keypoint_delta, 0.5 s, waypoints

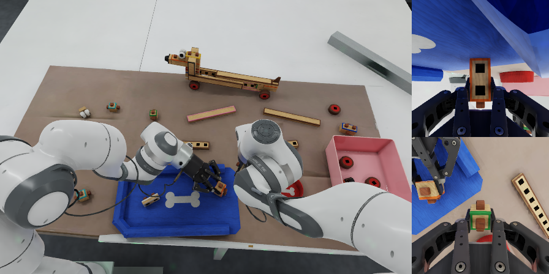R 152 865 390, -2 99 17, 52 -14 84, 32. L 71 930 332, 75 49 -44, 51 -1 86, 32. Camera 975, 2 86 51, 100 -2 0

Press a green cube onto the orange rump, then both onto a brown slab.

R448484424503488564471493510 L500501498481502471514501525
